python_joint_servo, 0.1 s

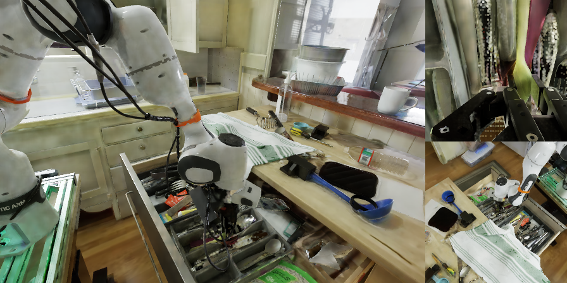R joints -16 38 -5 -121 11 160 -26, 534 -206 -152, 4 0 -100, 6 100 0, 24. Camera 273 -598 417, 40 80 -45, 90 -43 4
arm.servo_j([-0.272, 0.660, -0.081, -2.106, 0.187, 2.801, -0.460])
arm.gripper.move(0.024)

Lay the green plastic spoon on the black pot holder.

arm.servo_j([-0.260, 0.621, -0.092, -2.117, 0.180, 2.768, -0.450])
arm.gripper.move(0.000)
